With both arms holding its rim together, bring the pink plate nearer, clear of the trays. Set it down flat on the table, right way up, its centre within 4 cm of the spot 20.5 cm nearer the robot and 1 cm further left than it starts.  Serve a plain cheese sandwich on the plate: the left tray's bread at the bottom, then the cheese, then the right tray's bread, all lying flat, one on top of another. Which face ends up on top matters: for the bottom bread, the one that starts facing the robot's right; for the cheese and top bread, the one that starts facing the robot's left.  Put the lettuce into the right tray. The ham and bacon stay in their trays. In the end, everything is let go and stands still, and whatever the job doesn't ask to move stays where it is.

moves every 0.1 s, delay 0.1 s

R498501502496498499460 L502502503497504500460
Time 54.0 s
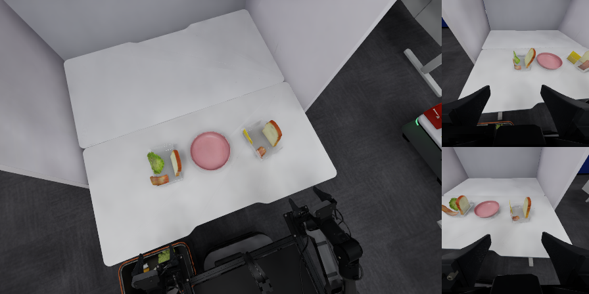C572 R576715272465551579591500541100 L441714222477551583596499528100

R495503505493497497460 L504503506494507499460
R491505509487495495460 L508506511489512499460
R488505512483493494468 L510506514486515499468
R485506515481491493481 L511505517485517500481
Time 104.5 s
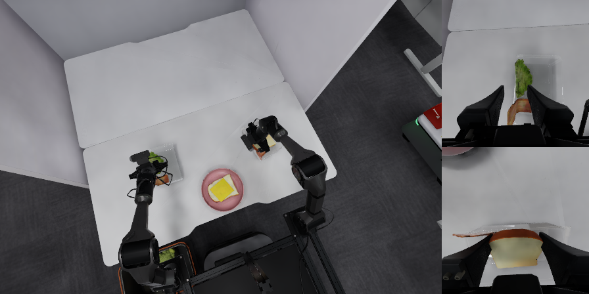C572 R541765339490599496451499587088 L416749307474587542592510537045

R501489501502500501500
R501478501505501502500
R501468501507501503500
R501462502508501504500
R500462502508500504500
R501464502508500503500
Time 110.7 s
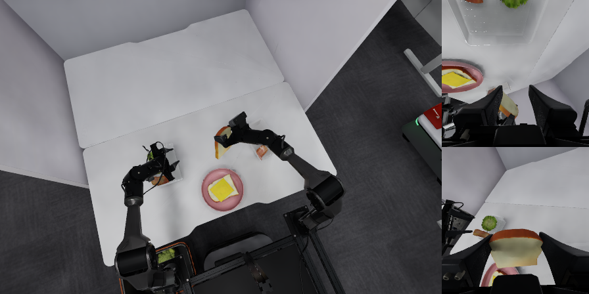C572 R498723337425558532561543567088 L449728314542573554453466582051

R471498503487512513500 L518484501495490476500
R471497504487512513500 L518486501494490476500
R470497504487512513500 L518488501493491476500
R471497503487511512500 L517492502492492476500
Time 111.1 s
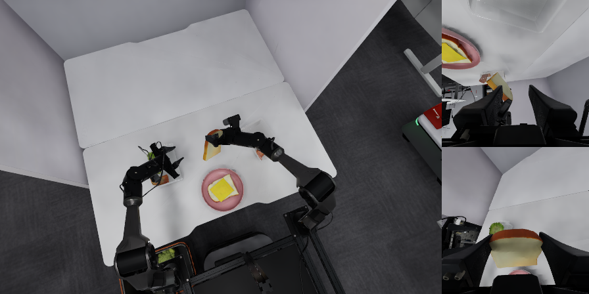C572 R489726336423554532563561549088 L454723315551564557437483576051

R474497503489510511500 L516496502492493478500
R481495503493508508500 L512498501493494483500
R484494504495506507500 L512500503493494482500
R486493504495505506500 L513503503492495481500
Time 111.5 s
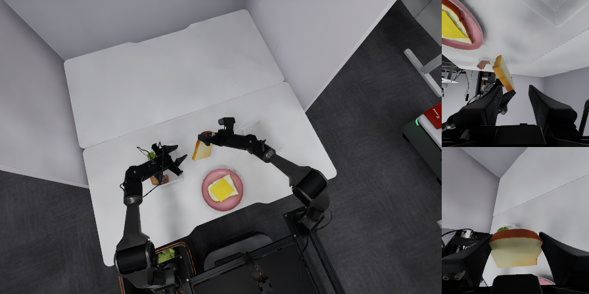C572 R481729336421551534561572532088 L458721317559557558429503570051

R489492504497504505500 L512504502493496484500
R493492504499503503500 L510504501493497485500
R496491504 L510503502493497486500
R497490504 L510503502492496485500
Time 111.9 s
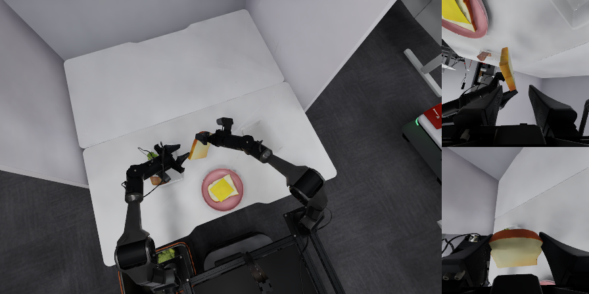C572 R479729336421551534560576526088 L460722318564551557427519565051

R497490504 L508502502494497488500
R497491503503499501500 L509501502495498488500
R497491503503499501500 L510501502495498488500
R498491503503499501500 L508501501496499490500
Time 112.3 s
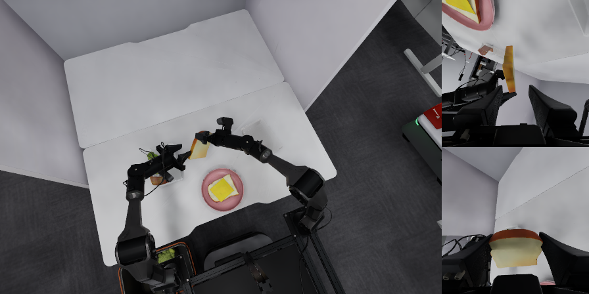C572 R479729336421551535560576525088 L462724319567548557427530561051

R498492503503499501500 L506499500497499493500
R497492503503499501500 L505499498498500496500
R498491503503499501500 L504498498499500497500
R498492503503499501500 L504498498499500497500
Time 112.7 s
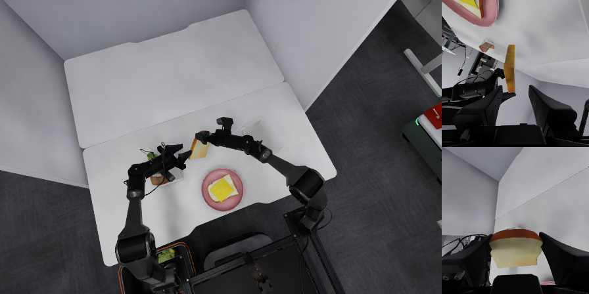C572 R478729336421551535560576526088 L462724320568547557427534559051

R498492503503499501500 L504498498
R498492503 L504498498
R498492503 L504498498
R498492503 L504498498
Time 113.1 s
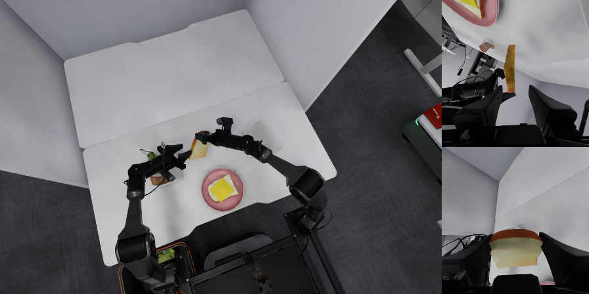C572 R478729336421550535560576526088 L462724320568546557427534559051

R498492503 L504499498
R498492503 L503499498
R498492503 L503499499
R498492503 L502499499
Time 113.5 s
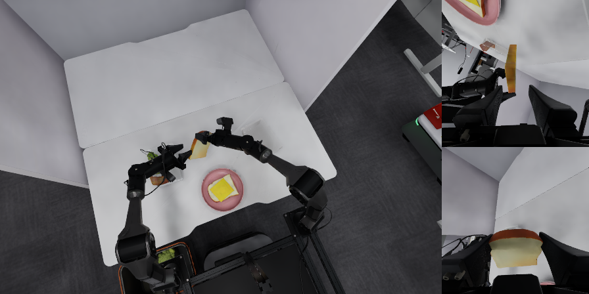C572 R478729337421550535560576526088 L463724320568546557427536559051

R498493502 L502499499
R499494502 L502499499
R499494502 L502499499
R498494502 L502499499
R499494502 L502499499
R499494502
R499494502
R499494502
R499494502
R499495502
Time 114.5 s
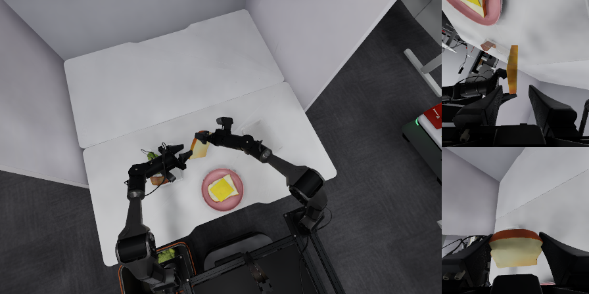C572 R478728337421550535559576527088 L463724319569545557428536559051

R499496502
R500497501
R500497501
R500498501
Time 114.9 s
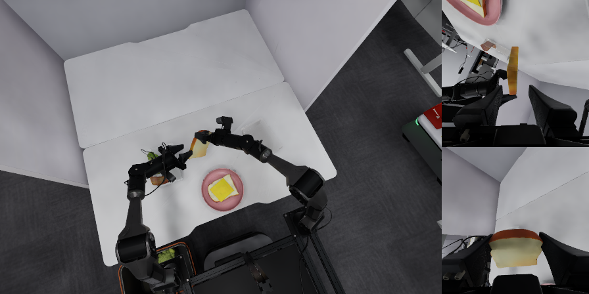C572 R478728337420549535559576528088 L463724319569545557428536559051

R500498501
R500498501 L508502504502499502500
R500498501 L517505509504497504500
R500498501 L520508514504497505500
R500498501 L517510517503497504500
R500498501 L509509515502498503500
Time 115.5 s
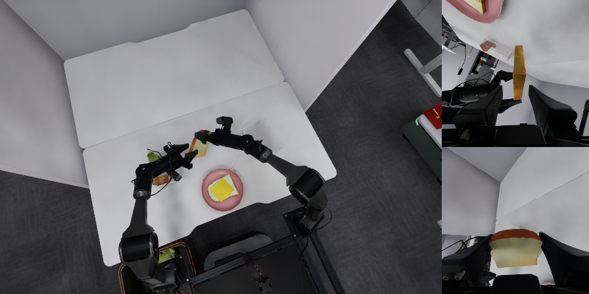C572 R478727337420549535559576528088 L470725321568545558427533559051

R500498501 L503509513501498502500
L498507510501498502494
L496505508501498502494
L496504507501498502488
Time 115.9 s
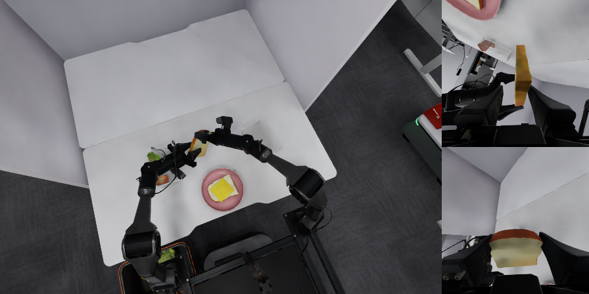C572 R478727337420549535559576528088 L472726323567546558426533559046

L496504506501498502488
L496504506501499502488
L496504506501499502488
L496504505501499502488
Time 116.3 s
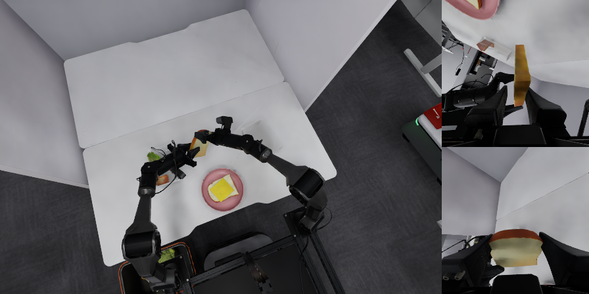C572 R478727337420549535559576528088 L472727323567546559426533558027

L498503504501499502488
L499503504501500502488
L500503503501501501490
L501502502501501501491
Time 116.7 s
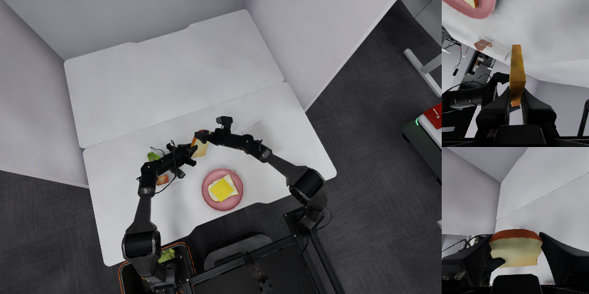C572 R478727337420549535559576528088 L471727324565546560425532557013

L501502502501501501493
L501502501501501501494
L501502501500501501495
L501502502500501501495
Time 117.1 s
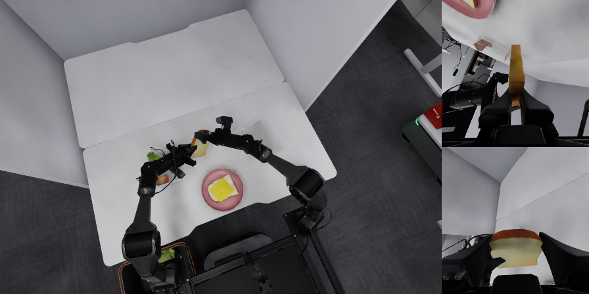C572 R478727337420549535559576528088 L471727324565546560425532557010

L501502502500501501504
L501502502
R500500499500500500514 L501502502
R500500500500500500513 L501502501
R500500500500500500508 L501502501
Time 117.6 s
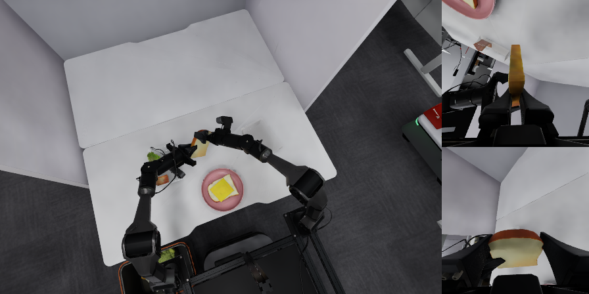C572 R478727337420549535559576528095 L471727324565546560425532558011

L500502501
L499503501
L499503501
R512494494 L499503501
R523487489 L499503501
R534489483502499496500 L499503501
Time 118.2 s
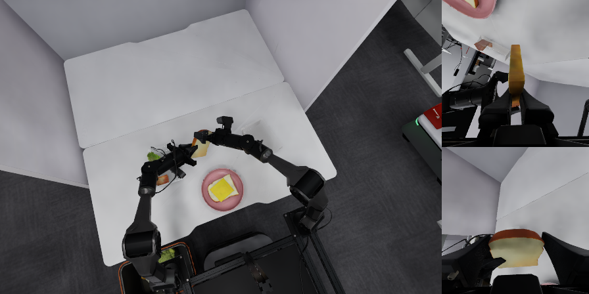C572 R480725336421549536559576528099 L472727324566546560425532558011

R539494480503498493500 L498503502
R536501480503497491500 L498503501
R536508479503497489500 L501502498503502503500
R538511478503497487500 L503502494505505505500
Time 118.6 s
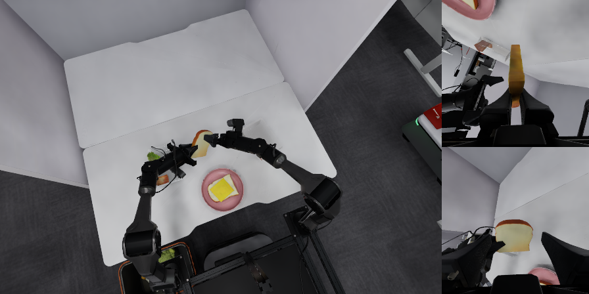C572 R492721331424552538564570532099 L471727324566547559425531558011

R540512478504497487500 L505503492506507507500
R542513478505497486500 L507503489507509508500
R542513478505497486500 L508502486509510508500
R542513478505497486500 L509501484510512509500
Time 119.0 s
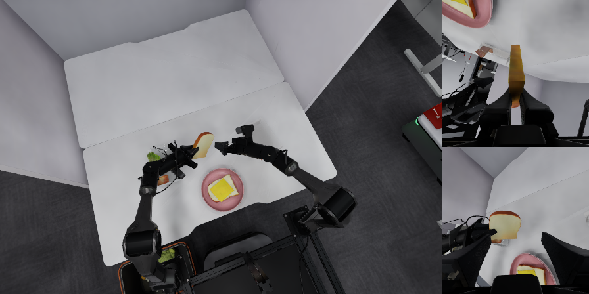C572 R505723324430560539572558539099 L473730322567548557428522566011

R542513478506497487500 L509500484510512509500
R543514478506498487500 L509499485510512509500
R542514478506498487500 L509499484510512509500
R543513480507498487500 L509500484511512509500
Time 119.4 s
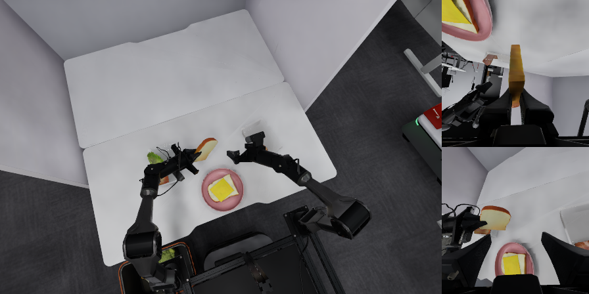C572 R518725318437566542577545545099 L476731318569549553436509576011

R543512480508498487500 L509500484511512509500
R543512480508499487500 L509500484511512509500
R543513479508499488500 L509500485511512508500
R543513480508500488500 L509500484511512508500
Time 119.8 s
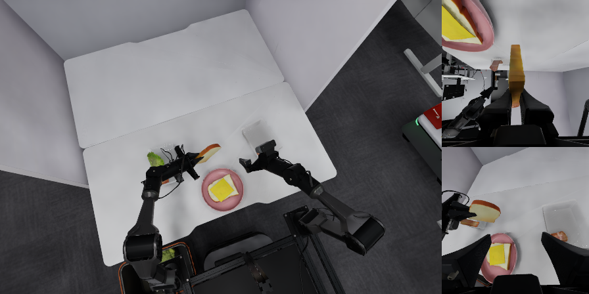C572 R532726312445568548581529551099 L479732314571550549446495584011

R542513480509499488500 L509500484511512508500
R542513480510500489500 L509500484511513508500
R543513480510500489500 L510500483512514508500
R538513482509500490500 L509500484511513507500
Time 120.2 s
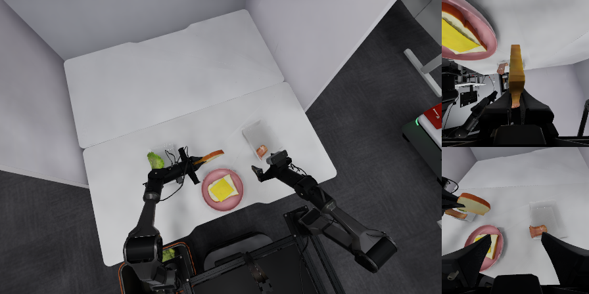C572 R544728306451567556583515554099 L481733310573551545457483589010

R533511485508501492500 L510501482512514508500
R530511486508501493500 L511502481514516509500
R521510490505501495500 L512502479516518509500
R511509494502501497500 L513502478516519509500
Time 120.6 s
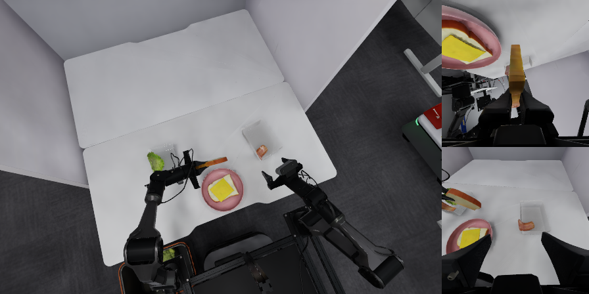C572 R555729301457563564584501555099 L485735304576552539476467591010

R505507497 L513502478516519509500
R503507498 L513502478517519509500
R502507497 L512503477517519508500
R501507497 L512503477517519507500
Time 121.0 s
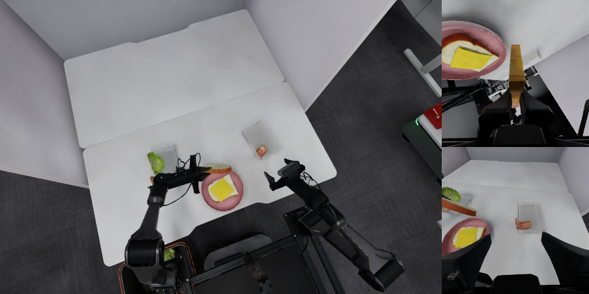C572 R556730301458563565585501553099 L489737298579553532498451587010

R501506497 L512503478517520507500
R501507497 L512502478517520506500
R501507498 L512502478517520506500
R501507498 L512503478517520505500
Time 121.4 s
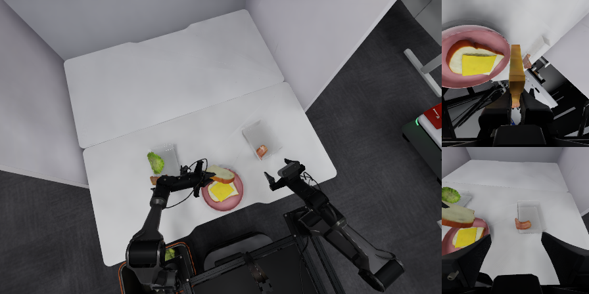C572 R556730301458563565585500553099 L493739292581553524519437576010

R501507497 L512504478518520505500
R501506497 L511504479518520504500
R501507497 L510507482518520504500
R501507497 L508510484517520503500
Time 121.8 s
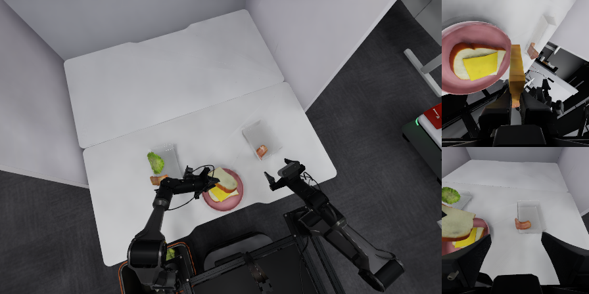C572 R556730301458563565585500553099 L497740286583554517536426557010

R501507497 L505517488516519503500
R501507497 L503522491514518503500
R501507497 L501518494511513502500
R501507497 L501515497507509501500
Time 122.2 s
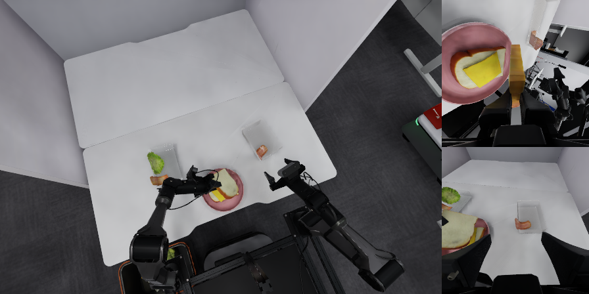C572 R556730301458563565585500553099 L498745284584554510547421539010

R501507497 L501511498505505500500
R501507497 L500510499503503500500
R501505498 L500509499502502500500
R500503499 L500509500
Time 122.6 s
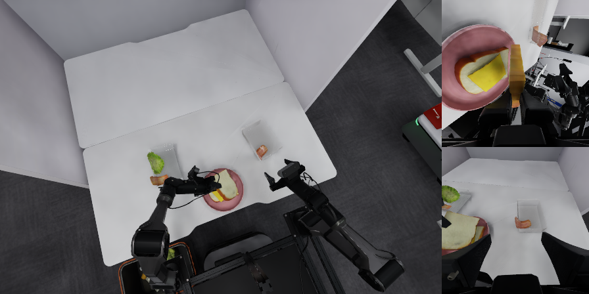C572 R556731301459564565585500553099 L498749283583555508550420532010

L501509500501501499500
L500509500
L500506501
L500504501
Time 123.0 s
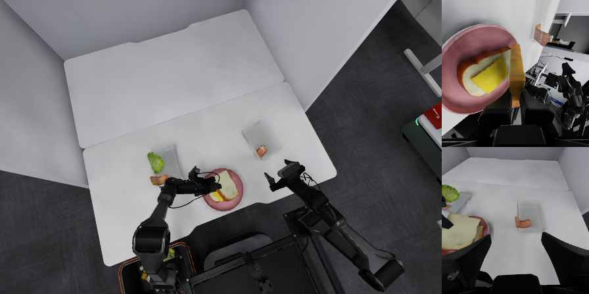C572 R557731301459564565584500553099 L498752283584554506550419531010

hold
hold
hold
hold
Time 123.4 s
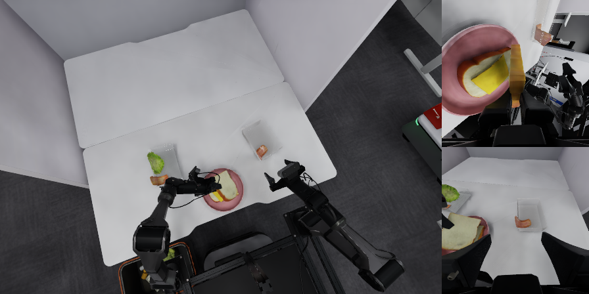C572 R557731301459564565584500553099 L498752283584554506550419531010

hold
hold
hold
hold
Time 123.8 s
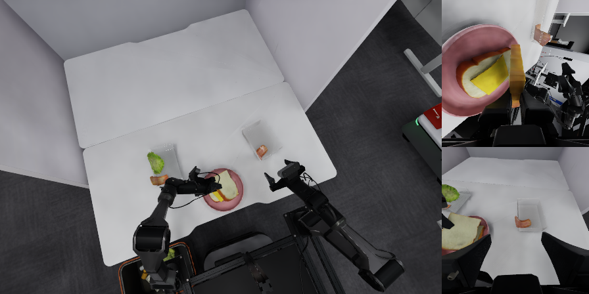C572 R557731301459564565584500553099 L498752283584554507549419531010

hold
L499505502500502500500
L499510504498504499500
L499511505498504499500
L499508503499504499500
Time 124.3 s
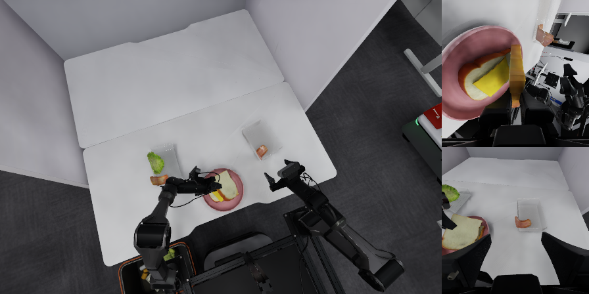C572 R557731301459564565584500554099 L498755284584553505549419532010

L499504500500503499540
L499503499500503500540
L499501499501503500540
L500499499501502500533
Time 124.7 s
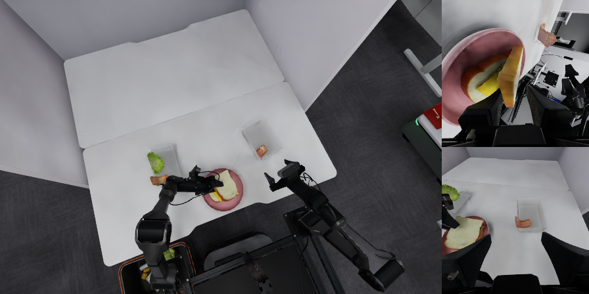C572 R557731301459564565584500554099 L498757284585553503549419532056

L500498499501502500520
L500498499501502500507
L500498499
L500498499
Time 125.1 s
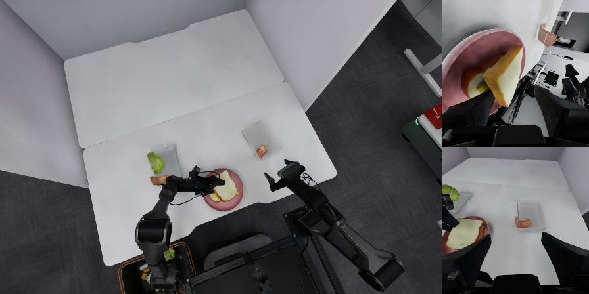C572 R557731301459564565584500554099 L498757284585553503549419532075

L500498499
L492502499
L483507499
L475506499
L472503499
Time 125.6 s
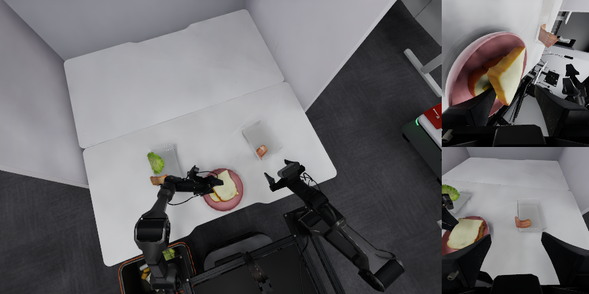C572 R557731301459564565584500554099 L494759284585552503549419531075

L479491498503504505500
L486481497507506510500
L488473499510506515500
L486469502512504519500
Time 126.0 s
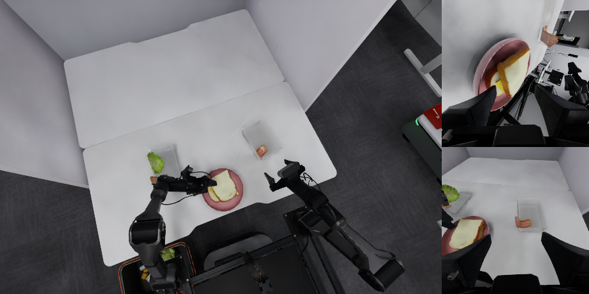C572 R557731301459564565584500554099 L488756284582557502554420526075

L478476507512501522494
L470482511511498523494
L461489514509495524488
L456493516508492524488
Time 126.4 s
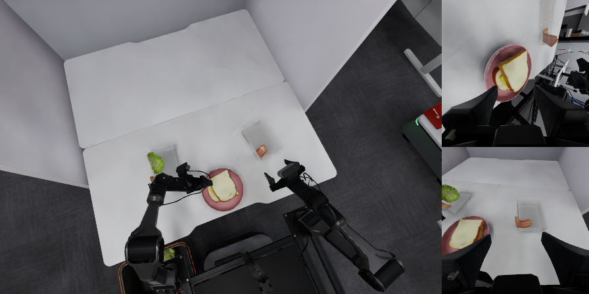C572 R557731301459564565584500554099 L480748285566575508574434515066

L468495513506494517488
L466495514507493516488
L462494516507492517488
L468494515507492514492
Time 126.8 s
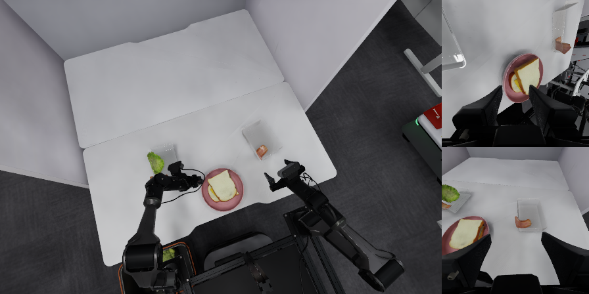C572 R557731301459564565584500554099 L470748287550585514584448516047

L464493517507491516500
L461492517508491517500
L466492515507492514500
L463491517508492515500
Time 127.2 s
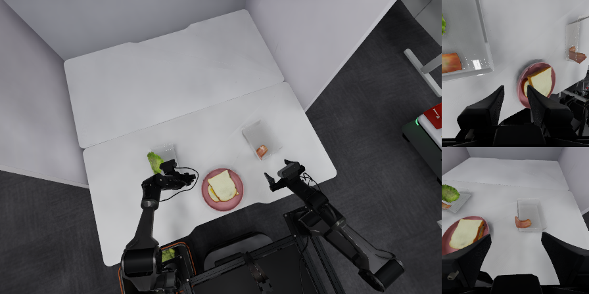C572 R557731301459564565584500554099 L459748291534592521590462520044

L460491518509491516500
L464490517508492515500
L461489518509491515500
L458489519510491516500
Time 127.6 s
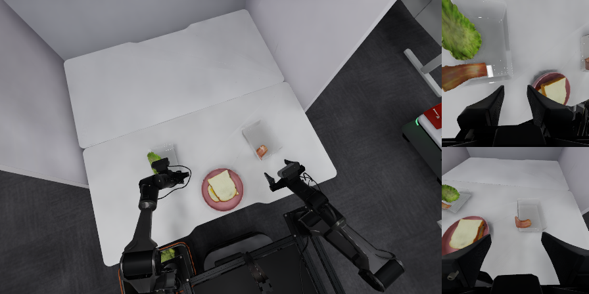C572 R557731301459564565584500554099 L450748293520595526594474523044

L462489518510492514500
L459488519510492515500
L457487520510492515500
L459487519510492514500
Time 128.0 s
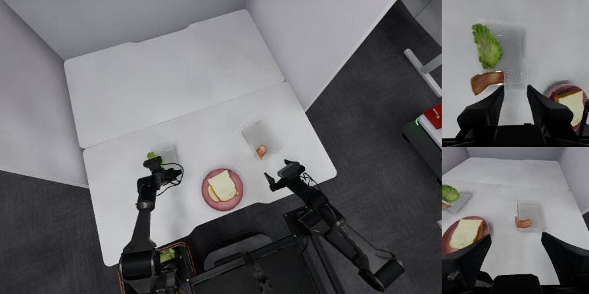C572 R557731301459564565584500554099 L437747297502595533595488530044

L460490519510493514500
L464494519509494513500
L468496518508495512500
L472496516507496510500
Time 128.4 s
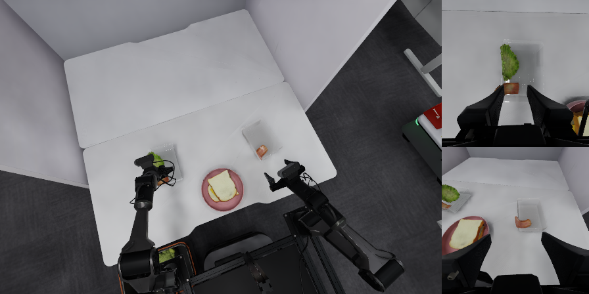C572 R557731301459564565584500554099 L426746301488592538594499534044

L480495514506497507500
L485498514505498505500
L488500513505499505500
L490501513504499504500
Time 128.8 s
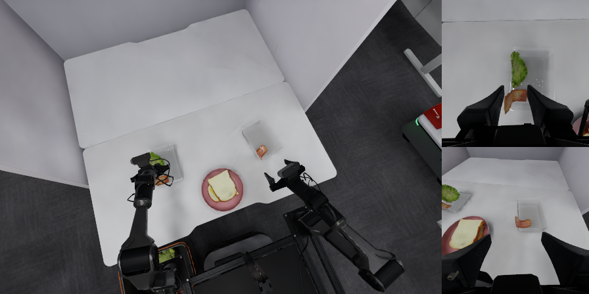C572 R557731301459564565584500554099 L420747303479590539593505536044

L491501512504499504500
L491501512504500504500
L492500512505500504500
L492500512505500504500
